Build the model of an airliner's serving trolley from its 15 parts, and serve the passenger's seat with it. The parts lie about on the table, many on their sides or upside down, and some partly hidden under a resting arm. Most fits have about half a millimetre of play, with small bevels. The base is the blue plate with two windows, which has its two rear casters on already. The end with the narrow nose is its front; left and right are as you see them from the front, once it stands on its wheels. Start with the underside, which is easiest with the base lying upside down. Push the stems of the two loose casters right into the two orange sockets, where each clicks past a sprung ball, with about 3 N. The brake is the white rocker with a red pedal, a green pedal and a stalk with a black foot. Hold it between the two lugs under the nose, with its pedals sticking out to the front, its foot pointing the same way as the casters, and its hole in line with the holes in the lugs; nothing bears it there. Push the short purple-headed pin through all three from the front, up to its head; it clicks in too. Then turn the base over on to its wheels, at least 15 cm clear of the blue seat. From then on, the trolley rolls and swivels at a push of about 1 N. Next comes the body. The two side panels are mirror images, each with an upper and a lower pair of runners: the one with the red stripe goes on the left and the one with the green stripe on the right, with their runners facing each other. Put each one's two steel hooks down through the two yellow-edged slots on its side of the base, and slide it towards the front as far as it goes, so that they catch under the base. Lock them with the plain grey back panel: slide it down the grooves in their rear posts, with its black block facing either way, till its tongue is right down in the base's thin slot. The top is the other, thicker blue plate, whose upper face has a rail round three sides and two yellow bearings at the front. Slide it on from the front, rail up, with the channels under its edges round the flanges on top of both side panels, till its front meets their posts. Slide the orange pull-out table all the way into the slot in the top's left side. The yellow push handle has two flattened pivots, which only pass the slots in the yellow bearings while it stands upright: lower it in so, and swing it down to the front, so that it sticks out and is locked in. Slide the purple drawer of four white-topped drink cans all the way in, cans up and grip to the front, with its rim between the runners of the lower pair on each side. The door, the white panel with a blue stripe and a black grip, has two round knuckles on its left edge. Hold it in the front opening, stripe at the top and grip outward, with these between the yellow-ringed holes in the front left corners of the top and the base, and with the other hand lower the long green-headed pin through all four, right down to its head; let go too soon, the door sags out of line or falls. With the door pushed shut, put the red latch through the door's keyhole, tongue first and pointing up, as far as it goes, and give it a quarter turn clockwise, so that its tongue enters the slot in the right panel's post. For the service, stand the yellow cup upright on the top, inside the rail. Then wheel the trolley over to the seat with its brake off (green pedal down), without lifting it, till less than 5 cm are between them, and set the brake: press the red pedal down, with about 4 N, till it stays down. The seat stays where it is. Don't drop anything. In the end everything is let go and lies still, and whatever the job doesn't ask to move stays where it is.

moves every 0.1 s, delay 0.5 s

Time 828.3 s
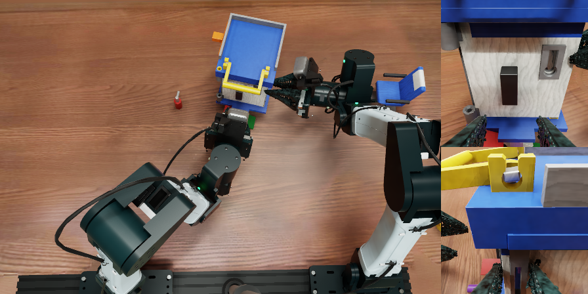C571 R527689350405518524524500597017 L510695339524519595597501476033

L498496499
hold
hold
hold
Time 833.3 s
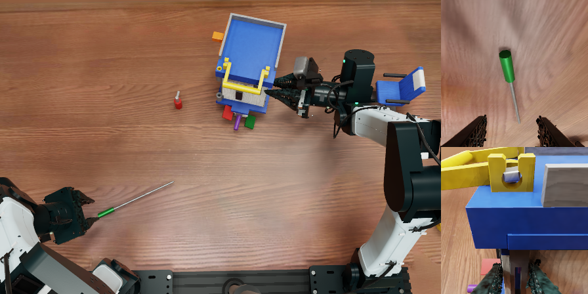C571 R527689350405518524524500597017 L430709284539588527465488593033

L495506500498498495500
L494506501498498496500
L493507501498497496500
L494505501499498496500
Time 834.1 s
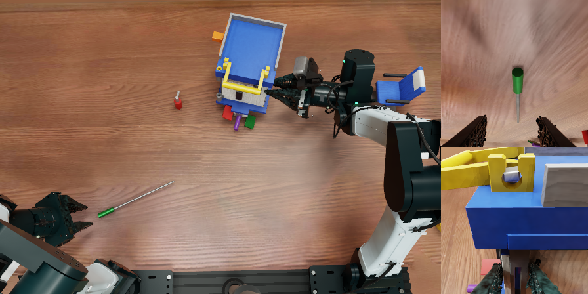C571 R527689350405518524524500597017 L426712281548585523458499591033

L494500503
L495500503
L497500502
hold
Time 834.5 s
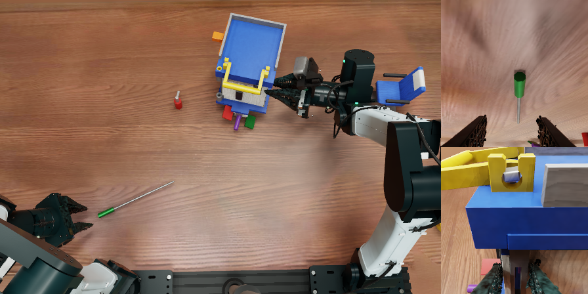C571 R527689350405518524524500597017 L426713281549584523457500590033

hold
hold
hold
hold
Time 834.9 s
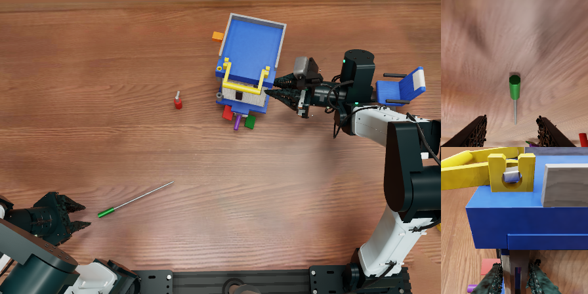C571 R527689350405518524524500597017 L425713281549584523457501590033

L506508503
L510515505
L517518503
L522515498498500495500
L521513497498499495500
L518513498498500496500
L519512497497500496500
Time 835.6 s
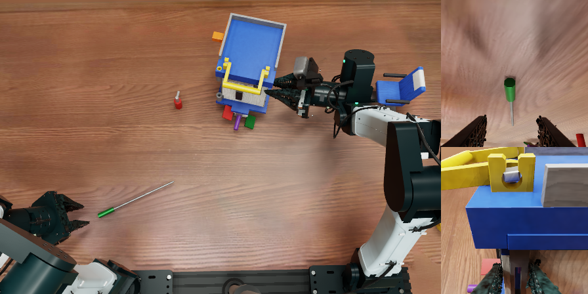C571 R527689350405518524524500597017 L423714283547585525456498590033

L518511496497500496500
L517510496498500496500
L517510497498501496500
L518510497498501496500
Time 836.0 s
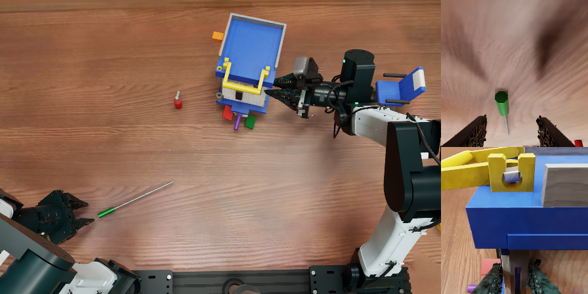C571 R527689350405518524524500597017 L425718284547585526455497589033

L517509496497501496500
L515506495497500496495
L513504494498501497495
L512504494498501497500
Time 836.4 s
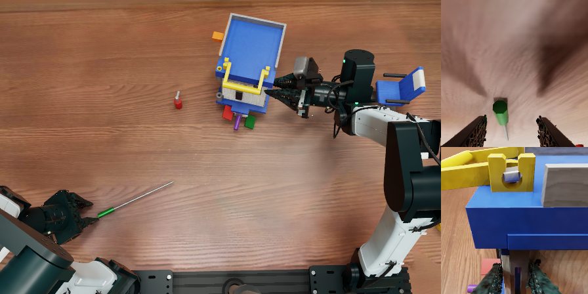C571 R527689350405518524524500597017 L427721285547584526455498589033

L512504494498501497500
L512503494498501497500
L510502496
L505501498
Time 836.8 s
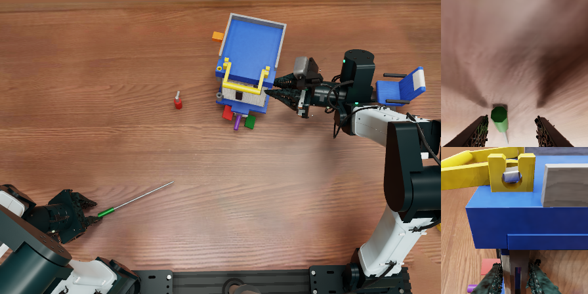C571 R527689350405518524524500597017 L428723286548584526455498589030

L503501499
hold
hold
hold
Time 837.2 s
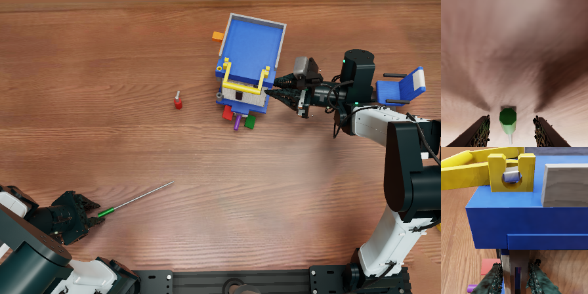C571 R527689350405518524524500597017 L430723285549584525455500589029

L500500500500500500492
L500500500500500500492
hold
hold
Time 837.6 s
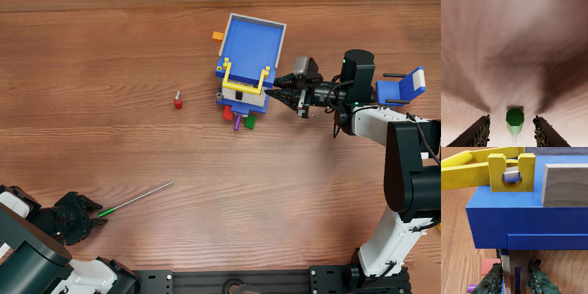C571 R527689350405518524524500597017 L431724284550583524455501589029

hold
hold
L500500500500500500479
L500500500500500500479
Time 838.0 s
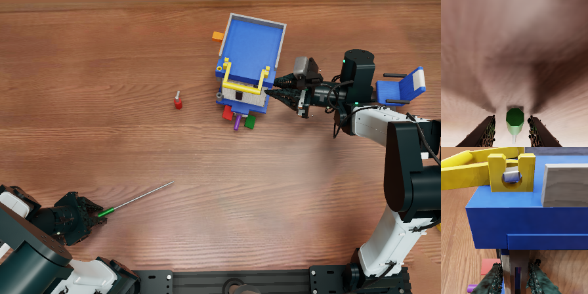C571 R527689350405518524524500597017 L431724284550583524455501589021

L500500500500500500490
L499500500500500501490
L500500500500500500490
hold
hold
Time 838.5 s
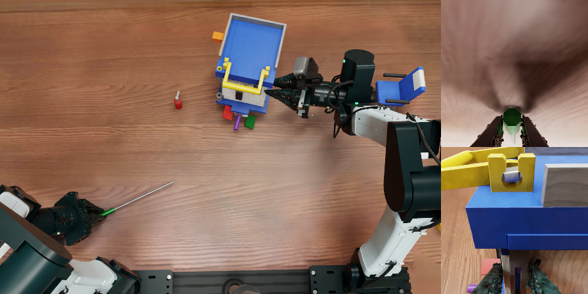C571 R527689350405518524524500597017 L431724284550583524455501589010

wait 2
L500485500
L500470500
L501460507504505506490
L497457518509510512490
L501460520511515514490
L505465519511516514490
L507467519511517514490
L508467519511518514490
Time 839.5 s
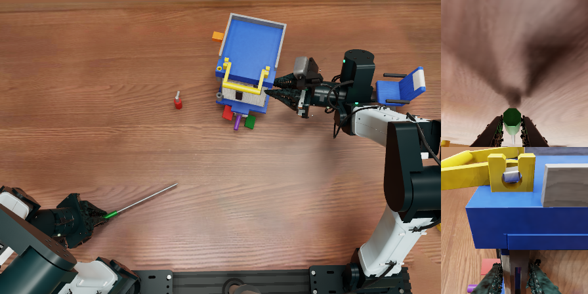C571 R527689350405518524524500597017 L434719282553582521456505590010

L507467519511519515490
L507466519511519515490
L507465519512519515490
L507465520513519515490
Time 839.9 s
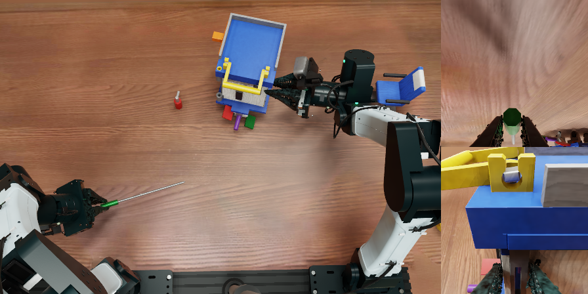C571 R527689350405518524524500597017 L437708288547586522472491595010

L508465519513519515490
L508464518513519515490
L509463518513518515490
L509463519513518515490
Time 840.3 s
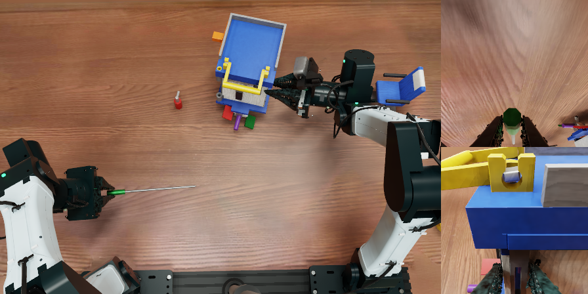C571 R527689350405518524524500597017 L443700293541589521494479598010

L509463518514519514490
L508462518514519514490
L508462518514519515490
L509461519515519515490
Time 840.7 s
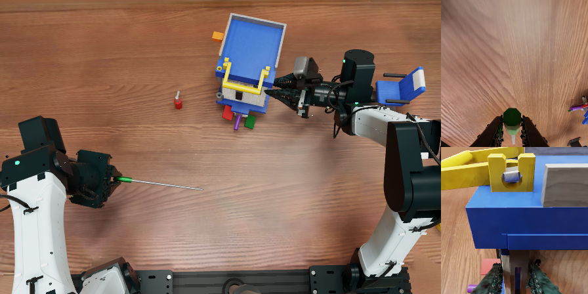C571 R527689350405518524524500597017 L448691299535591524518469593010

L509462518515519515490
L509462518515519514490
L509462518515519514490
L509463519514519514490
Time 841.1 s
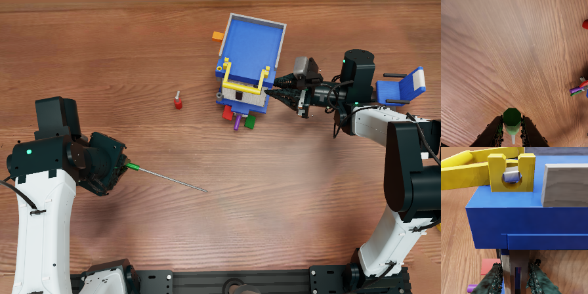C571 R527689350405518524524500597017 L454682304530592527540462583010

L510464519514519514490
L510463519515519514490
L510463519516519514490
L510462519516519514490
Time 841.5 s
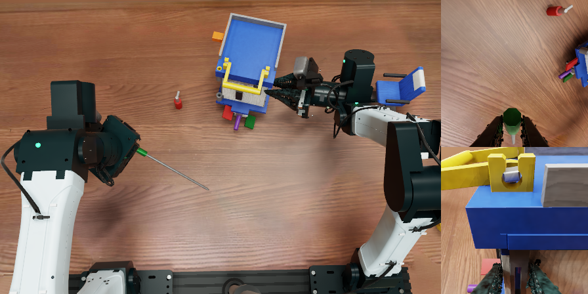C571 R527689350405518524524500597017 L459672309526590534561457567010

L510461520516518514490
L511461520517518514490
L511461519517518514490
L511460520518519514490
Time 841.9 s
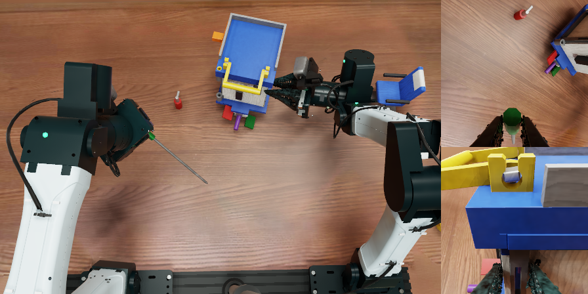C571 R527689350405518524524500597017 L465662315525588541577457547010

L512459521518518514490
L512458521519518513490
L513458521520518513490
L513457521520518512490
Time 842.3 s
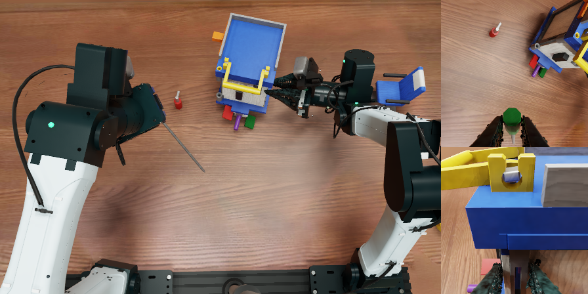C571 R527689350405518524524500597017 L471653320525584548588460524010

L514456521520518512490
L514456522521518512490
L515455521522518511490
L516455520522518511490
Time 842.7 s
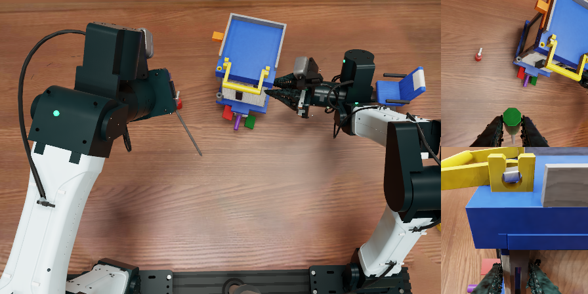C571 R527689350405518524524500597017 L477643326527579555595467501010

L517455519522518511490
L518455519522518510490
L520466525517514508490
L523476530513510506490
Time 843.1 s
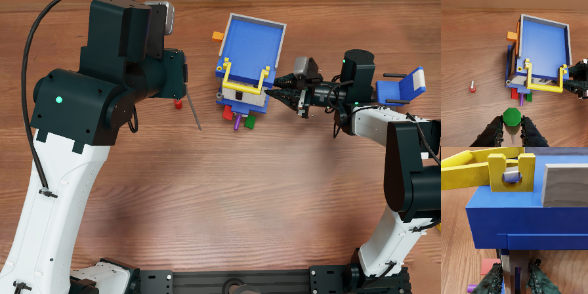C571 R527689350405518524524500597017 L483632333531571563595478478010

L517486523508506504490
L514491521506503502490
L512488520506501501490
L512485520506501500490
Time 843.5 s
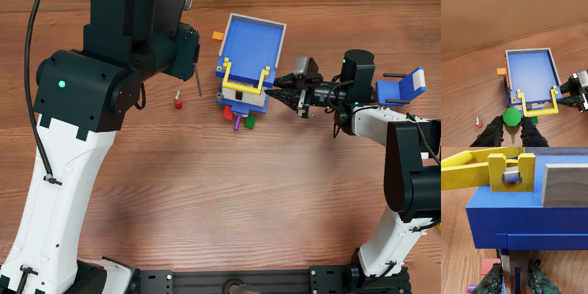C571 R527689350405518524524500597017 L489622340537562570591492459010

L506487515505500501490
L503493511504499501490
L502496507504499501490
L502497507505499501490
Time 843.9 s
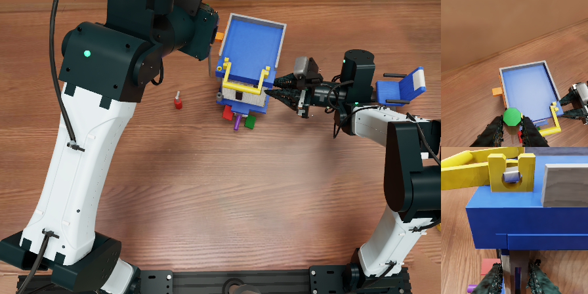C571 R527689350405518524524500597017 L495621348540560569588497453010

L500501507503499501490
L497504504
L496502502503499501490
L496503501503499501490
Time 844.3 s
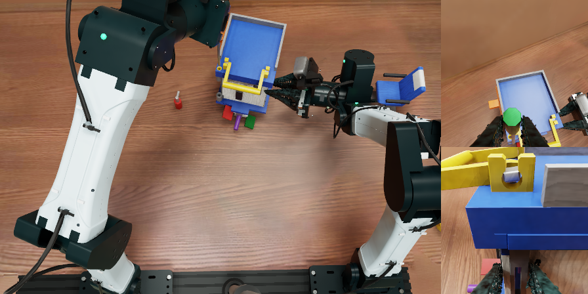C571 R527689350405518524524500597017 L499621353541559570587497452010

L494500497503499501490
L493494494503499501490
L493494495503498501490
L494494496502498501490
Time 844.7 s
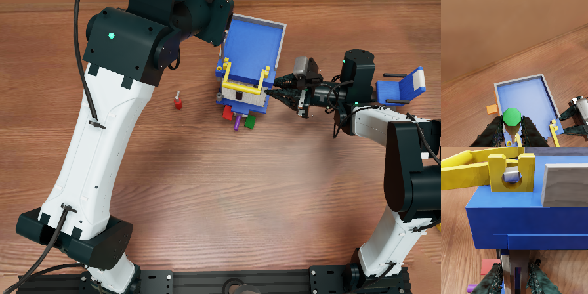C571 R527689350405518524524500597017 L501624355541558570587497451010

L494494497
L494494497
L494494497
L494494497
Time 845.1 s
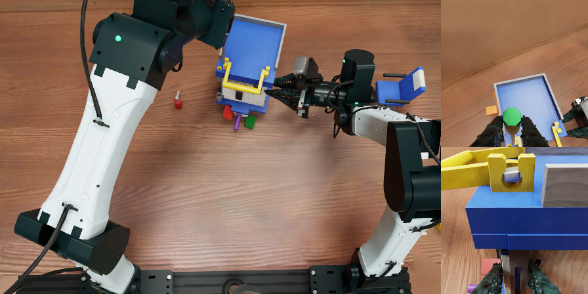C571 R527689350405518524524500597017 L501626356541558571587497451011

L494494497
L495494497
L497493497
L498494497
L499495498
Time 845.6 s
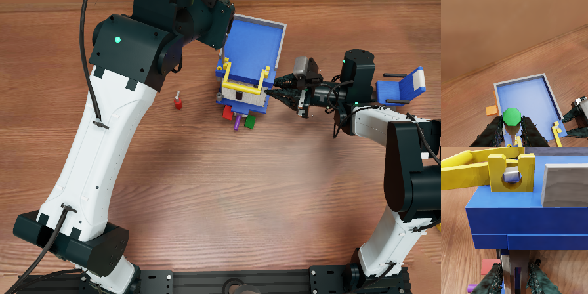C571 R527689350405518524524500597017 L501626356541557571587497451011

L500497499
hold
hold
hold
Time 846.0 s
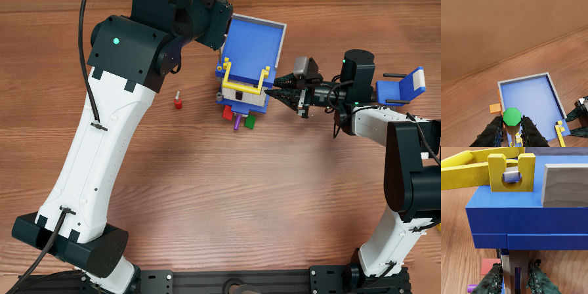C571 R527689350405518524524500597017 L500626355539558572588499453011

L500503501501501500490
L500506500
L500509500502502501490
L499505500
L499504500
L500504501
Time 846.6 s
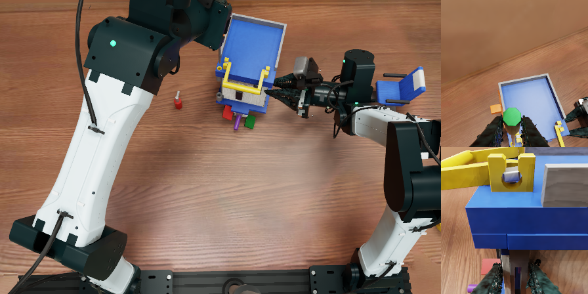C571 R527689350405518524524500597017 L499625355539557572588499453011

L500503501
hold
hold
L501497500
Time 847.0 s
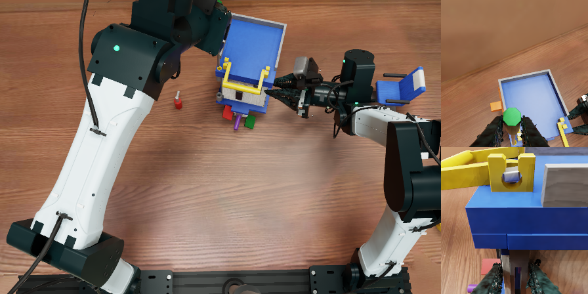C571 R527689350405518524524500597017 L499628355539557572588500452011

L501497500
L501498500
hold
hold
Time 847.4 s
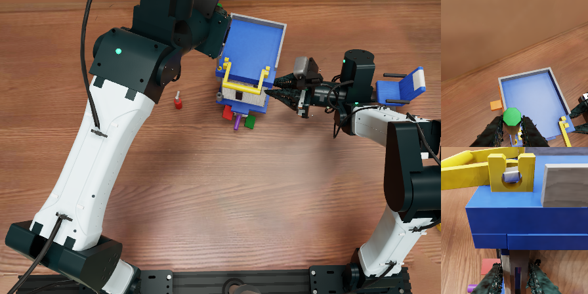C571 R527689350405518524524500597017 L499630354539557572588501452011

hold
hold
hold
hold
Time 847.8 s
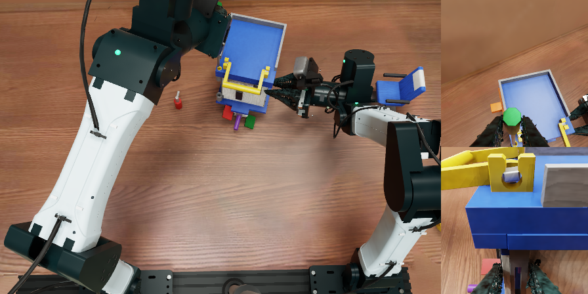C571 R527689350405518524524500597017 L499629355540556573587501451011

hold
L500501500
L500502500
L500502500
L499502500
hold
L500500499
L500500499
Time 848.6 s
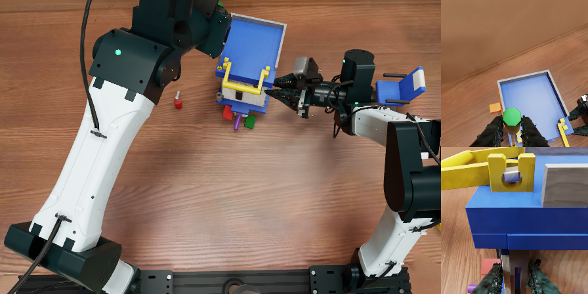C571 R527689350405518524524500597017 L500629355540556572587500451011

hold
L499500499
L499500499
L500501500
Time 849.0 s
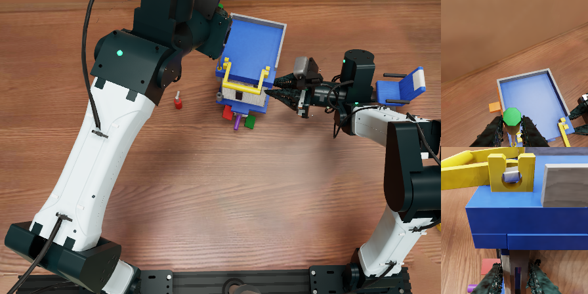C571 R527689350405518524524500597017 L500630355540556572587500451011

hold
L500502500
hold
L500502499
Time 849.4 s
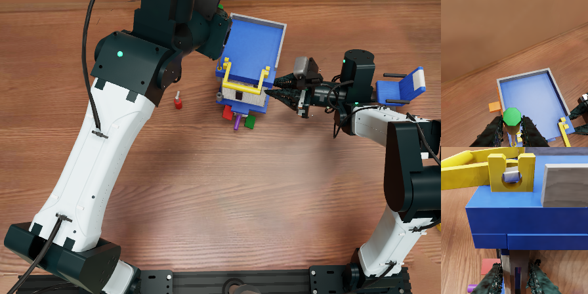C571 R527689350405518524524500597017 L500630355540556572587500451011

L500501499
L499501500
L499501500
hold
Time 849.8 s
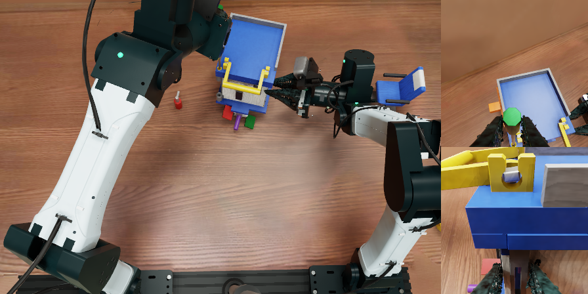C571 R527689350405518524524500597017 L500631355540556572587500451011

L500502500
hold
L500502500
L500503500
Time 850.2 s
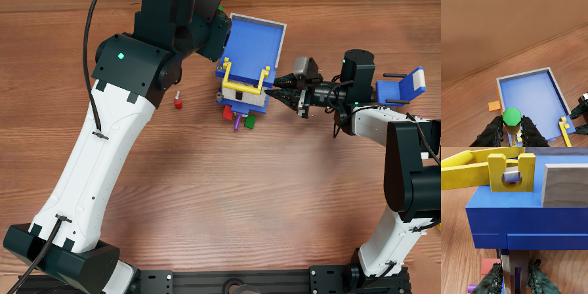C571 R527689350405518524524500597017 L500631355540556572587500451011

L500503501
L500502501
hold
hold
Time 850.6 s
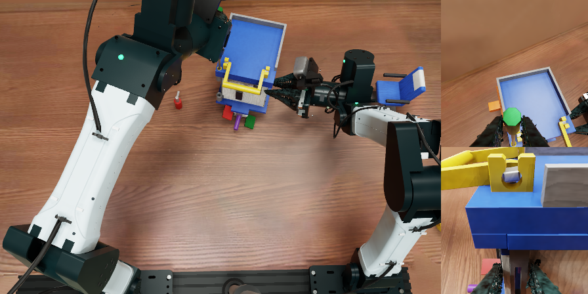C571 R527689350405518524524500597017 L500632354541556572587501451011

R500500500500500500509
hold
hold
hold
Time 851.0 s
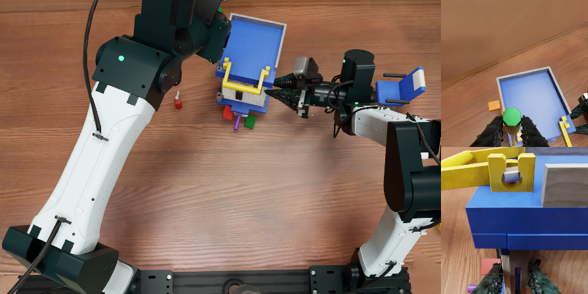C571 R527689350405518524524500597017 L500632354541556572587501451011

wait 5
L500503501
L500506501499500499490
L500508501
L500509501
L500507500
L499505499
L499504499
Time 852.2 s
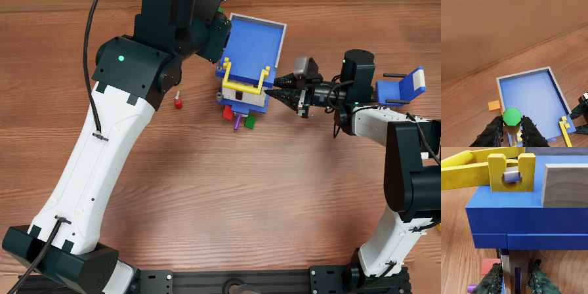C571 R527689350405518524524500597017 L500632354541556572587501451011

L499503498
L499502498
L499502498
L499502498
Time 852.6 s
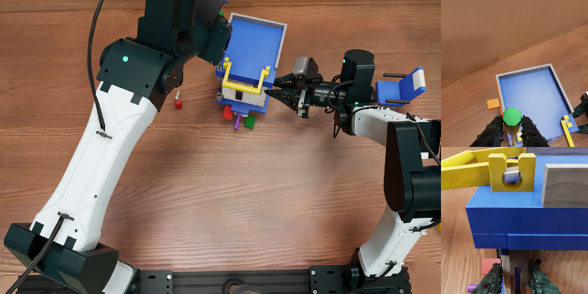C571 R527689350405518524524500597017 L500635355540557572587500451011

L499503498
L499504499
L499506499
L499506499
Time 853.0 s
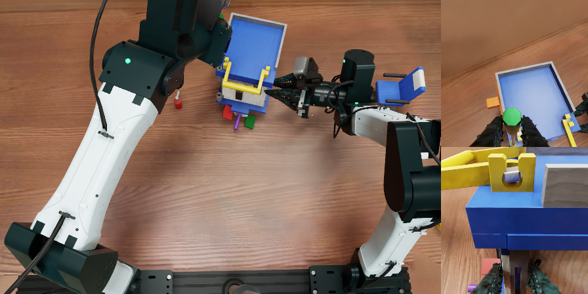C571 R527689350405518524524500597017 L500637355540557572587500451011

L500505499
L500504499
L500503499
L500502499
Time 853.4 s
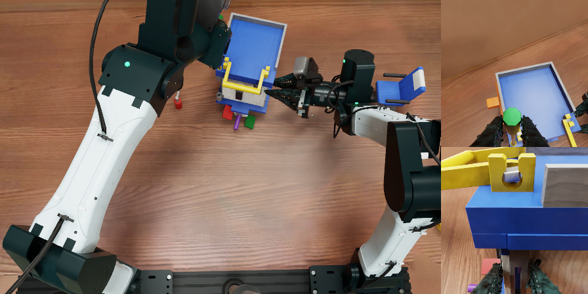C571 R527689350405518524524500597017 L500637355541556572587501451011

L500502499
hold
hold
hold
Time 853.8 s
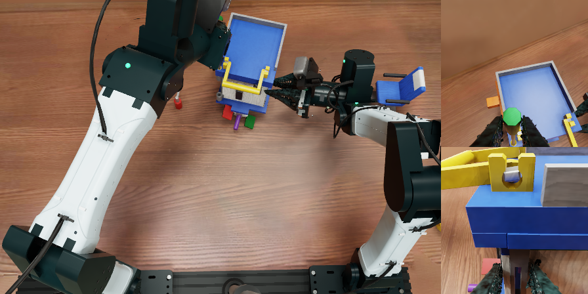C571 R527689350405518524524500597017 L500638355541556572587501451011

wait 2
L500504499
L500508500
L501511500
L501510500
L501512499
L501514499
L501517499
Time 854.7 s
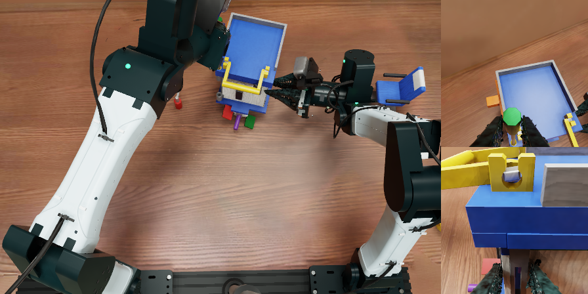C571 R527689350405518524524500597017 L499639355541556572587500451011

L501519499
L501519499
L501520499
L501521499
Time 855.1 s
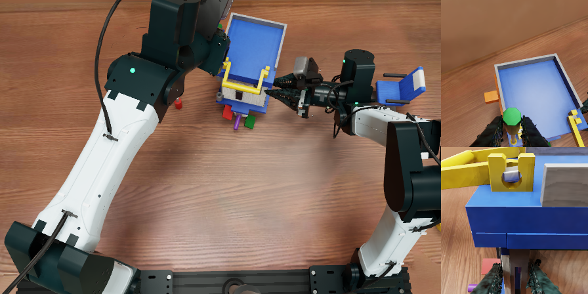C571 R527689350405518524524500597017 L499645355540557572587499451011

L501521499
L501517499
L501514500
L501513500
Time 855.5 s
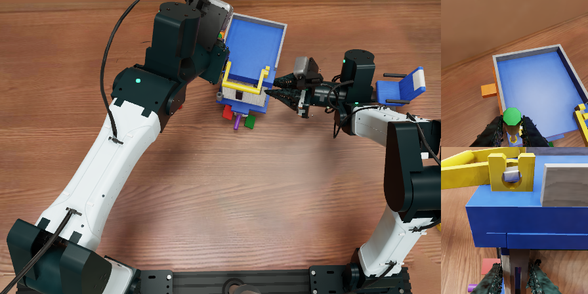C571 R527689350405518524524500597017 L499652355541556572587499451011

L501514500
L501514500
L501514499
L501514499
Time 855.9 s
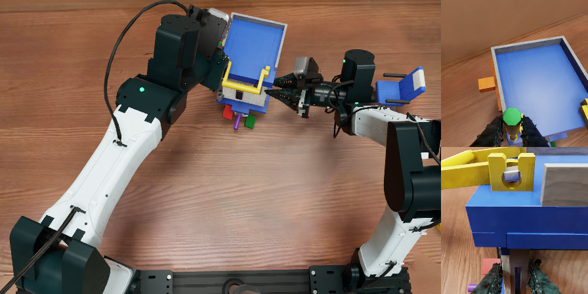C571 R527689350405518524524500597017 L499657355541555573587499451011

L501514499
L501514500
L501511500
L501509500
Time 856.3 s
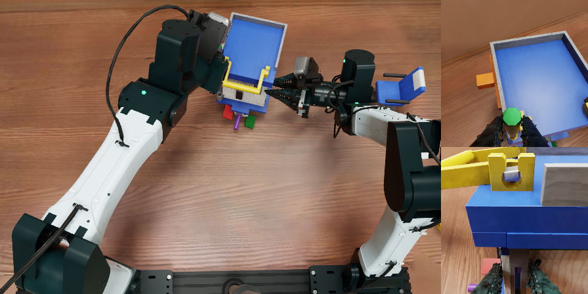C571 R527689350405518524524500597017 L499659355541555573587499451011

L501508500
L501508500
L501508500
L501507500
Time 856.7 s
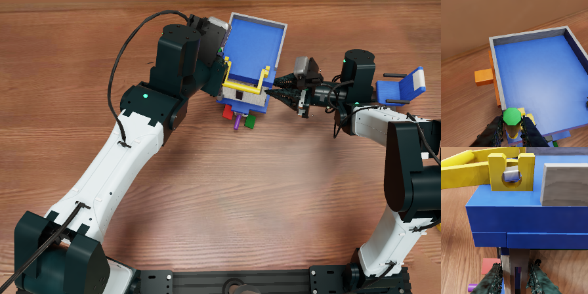C571 R527689350405518524524500597017 L499662355541554573587499451011

L501507500
L501506500
L500506500
L500506500
L500506501
L500505501
L499505501
L499503501
L499502501
L500502500
hold
